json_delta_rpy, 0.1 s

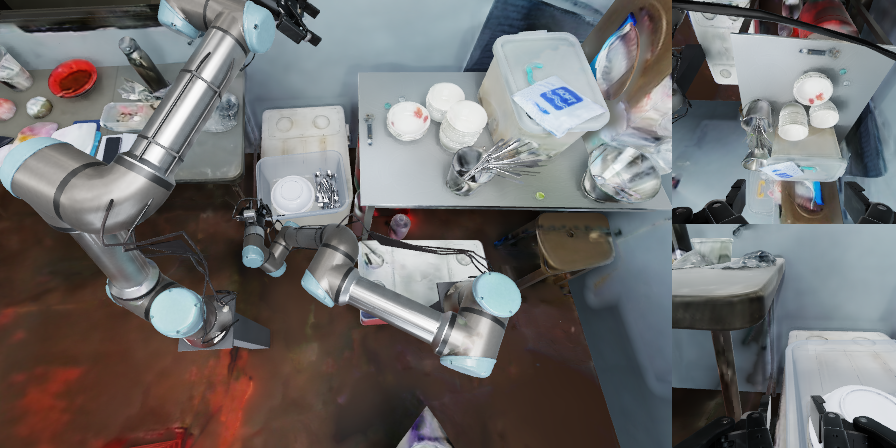R 507 319 -213, 92 8 -38, 8 -100 -1, 40. L 576 12 524, 0 -76 -64, 100 0 -1, 87. Camera -142 7 1076, 38 -1 -92, -6 -100 -1

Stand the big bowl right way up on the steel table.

{"right": {"position": {"x": 1.0, "y": -0.5, "z": -2.7}, "grip": 0.46}, "left": {"grip": 1.00}}
